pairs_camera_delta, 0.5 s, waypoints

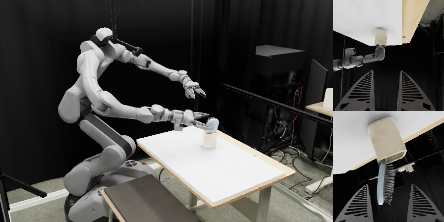R 257 65 1850, 95 15 26, -11 -63 77, 108. L 226 -104 2131, 30 48 -82, 95 -11 29, 69. Camera 880, 0 -94 -34

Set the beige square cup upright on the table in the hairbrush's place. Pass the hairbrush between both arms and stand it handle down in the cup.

R: position x=-62 y=-15 z=-19 rotation rx=-0.7 ry=-0.2 rz=+0.1 grip=+2 | L: position x=+0 y=+1 z=+0 rotation rx=-0.1 ry=+0.1 rz=-0.3 grip=+1
